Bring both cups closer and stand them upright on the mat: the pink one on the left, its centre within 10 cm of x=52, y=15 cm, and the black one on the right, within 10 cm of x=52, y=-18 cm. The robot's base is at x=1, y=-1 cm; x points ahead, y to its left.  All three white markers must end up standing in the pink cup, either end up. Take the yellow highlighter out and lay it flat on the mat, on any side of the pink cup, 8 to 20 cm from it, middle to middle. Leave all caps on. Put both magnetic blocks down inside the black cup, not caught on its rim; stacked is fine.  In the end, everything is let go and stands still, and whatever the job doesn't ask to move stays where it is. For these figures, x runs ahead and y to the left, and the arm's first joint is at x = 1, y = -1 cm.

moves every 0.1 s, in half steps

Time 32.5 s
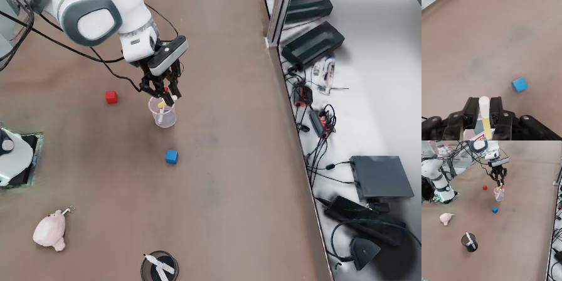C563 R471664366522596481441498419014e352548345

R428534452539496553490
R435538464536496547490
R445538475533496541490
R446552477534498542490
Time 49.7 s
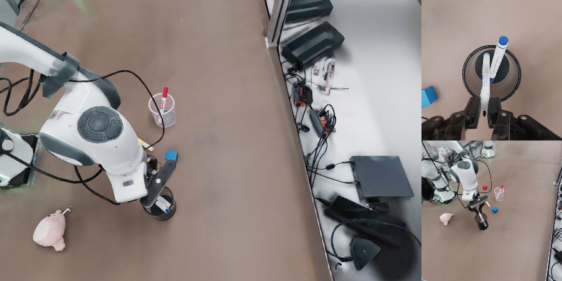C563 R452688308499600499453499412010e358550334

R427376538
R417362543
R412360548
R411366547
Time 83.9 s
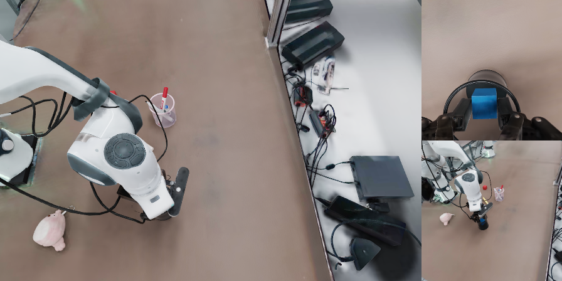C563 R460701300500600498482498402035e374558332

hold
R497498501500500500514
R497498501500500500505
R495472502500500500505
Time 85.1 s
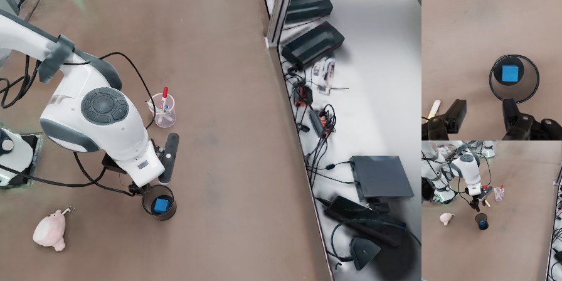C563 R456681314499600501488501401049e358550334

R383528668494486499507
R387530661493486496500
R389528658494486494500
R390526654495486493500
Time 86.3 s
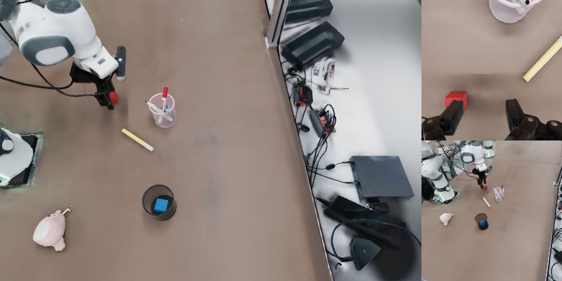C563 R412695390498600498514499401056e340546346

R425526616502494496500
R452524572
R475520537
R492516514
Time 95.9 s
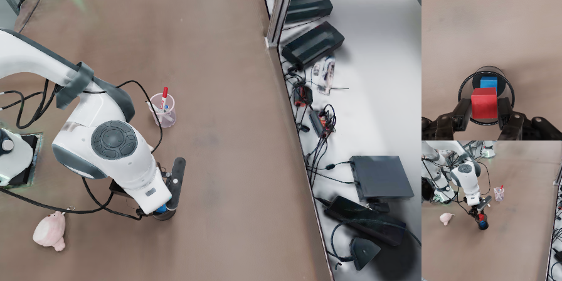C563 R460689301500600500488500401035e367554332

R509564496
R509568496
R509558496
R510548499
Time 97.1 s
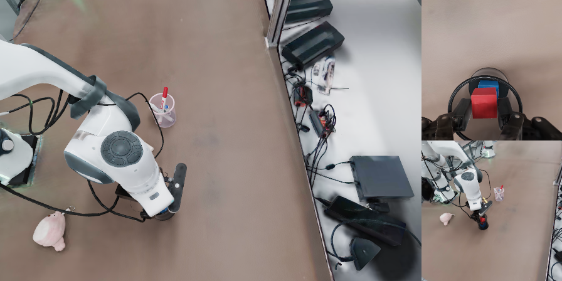C563 R460700301500600499488499401035e373557332

R507498495
R505496496
R499496497
R496496500
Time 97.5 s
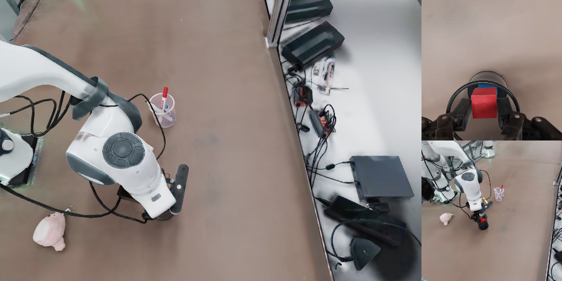C563 R461700300500600499488499401035e374558331

R495498502
R496498503
R496498503
R497498501
hold
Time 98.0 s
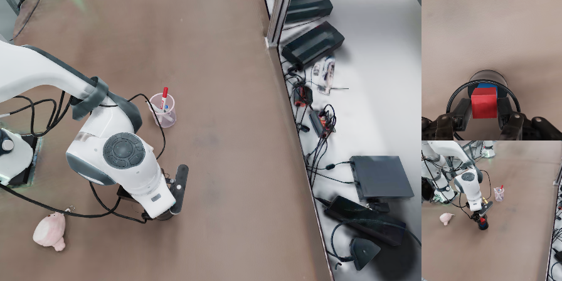C563 R461700301500600499488499401035e374558331

hold
hold
R498498499500500500514
R498496499500500500505
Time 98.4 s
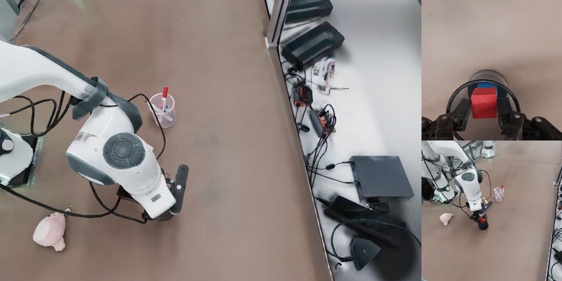C563 R461700301500600499488499401036e373558331

R495474502500500500505
R494450503
R492422502
R493398501
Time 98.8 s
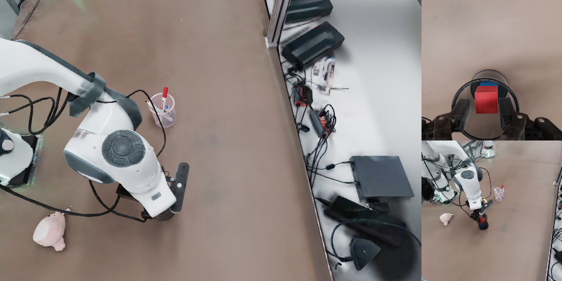C563 R461695301499600501488500401039e371556331

R492370498
R492352493
R492358493496500500525
R490372492493502501525
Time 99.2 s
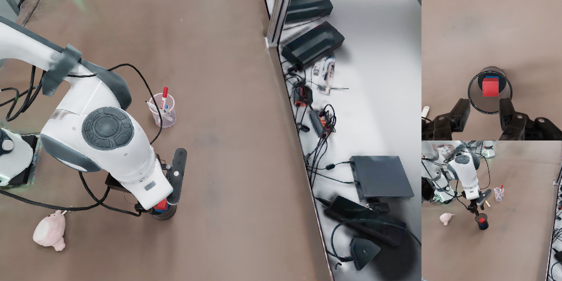C563 R462674302500600502490502401044e361551332

R489420492493504501525
R489462492493504501516
R490494492494504503506
R490508492494506503500
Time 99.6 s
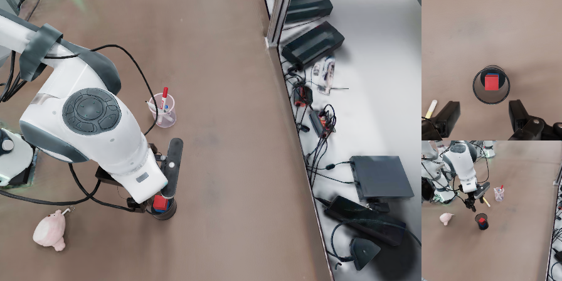C563 R461666302501600502490502400064e356549332

R491510491494506503500
R493510492492504502500
R494510494494504503500
R496508498
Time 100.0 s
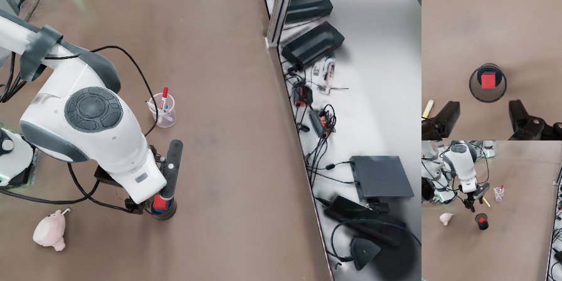C563 R461666301500600500489500401064e356549332

R499506502
hold
hold
hold
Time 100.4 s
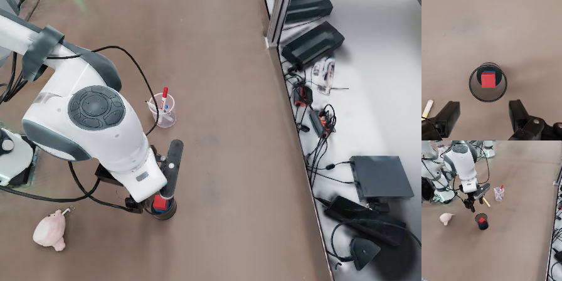C563 R460667301499600499488499401064e356549333

hold
hold
hold
hold
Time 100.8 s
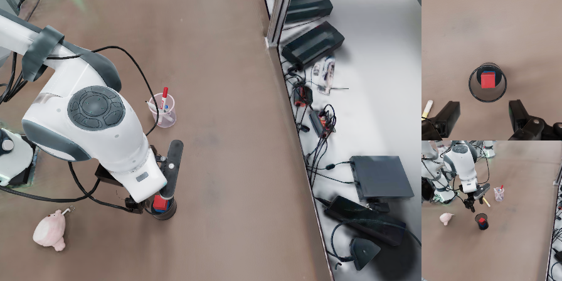C563 R460667301499600499488499401064e356549333

hold
hold
hold
hold
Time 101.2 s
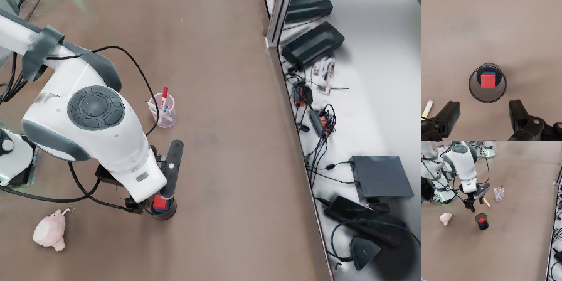C563 R460667301499600499488499401064e356549333

hold
hold
hold
hold
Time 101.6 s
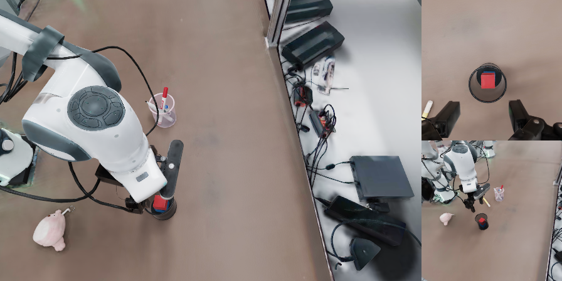C563 R460667301499600499488499401064e356549333

done
